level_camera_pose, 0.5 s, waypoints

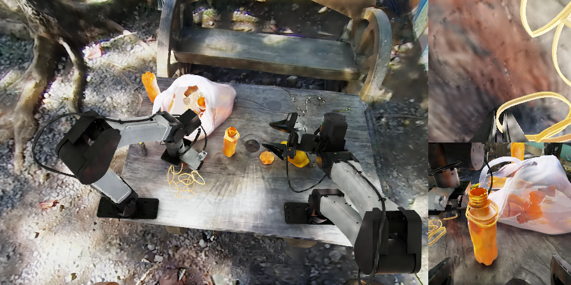R 171 715 394, -90 22 37, 38 2 92, 76. L -133 865 373, 0 100 0, -43 0 -90, 9. Camera 878, -1 89 46, 100 1 0
R543679348410522537538502592076 L467716343500600500457500410009

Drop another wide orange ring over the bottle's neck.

R543679348410522537538502592075 L467715343499600499457499410001
